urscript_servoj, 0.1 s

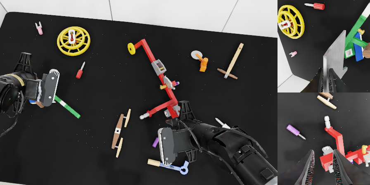R joints 35 81 -56 9 38 -79, 272 -79 138, 35 42 -84, 86 22 46, 23. L joints -8 79 -65 13 49 83, 359 299 168, 51 10 -86, -86 13 -49, 6. Camera 103 -8 800, 36 3 -93, 9 -100 0
servoj([0.6123, 1.4065, -0.9767, 0.1600, 0.6604, -1.3755]) # right
rq_move(197) # right
servoj([-0.1417, 1.3837, -1.1326, 0.2354, 0.8486, 1.4500]) # left
rq_move(241) # left

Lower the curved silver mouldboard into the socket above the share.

servoj([0.0013, 1.5035, -1.2543, 0.1072, 0.9966, 1.5212]) # left
rq_move(255) # left
